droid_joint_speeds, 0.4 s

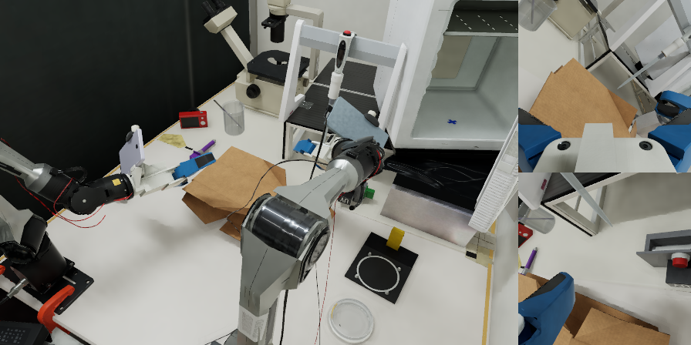R joints -9 97 -76 52 44 105, 484 -174 190, 60 54 -59, 19 -81 -55, 50. L joints -54 81 -19 -45 -49 113, 345 54 163, 92 -34 -18, -8 -63 77, 27. Camera -208 -416 820, 63 35 -69, 48 -88 -1

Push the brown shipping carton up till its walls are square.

[-0.15, 0.31, -0.27, 0.26, 0.49, -0.16, 0.65, -0.40, 0.03, -0.10, -0.35, 0.03, -0.22, 0.82]
